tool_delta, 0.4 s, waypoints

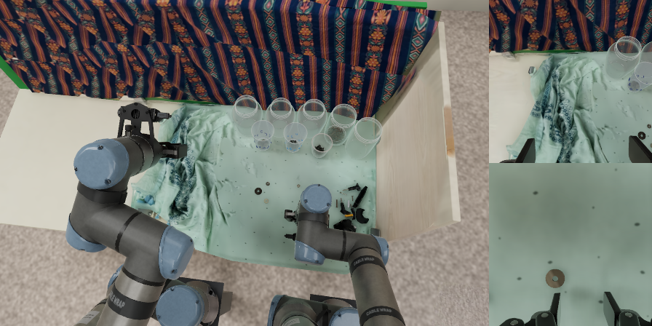R 130 1154 220, 0 100 0, -99 0 13, 43. L -248 763 336, 3 88 48, 99 2 -10, 87. Camera 1186, -6 93 35, 100 6 0

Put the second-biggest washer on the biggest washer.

R515472515500500500501
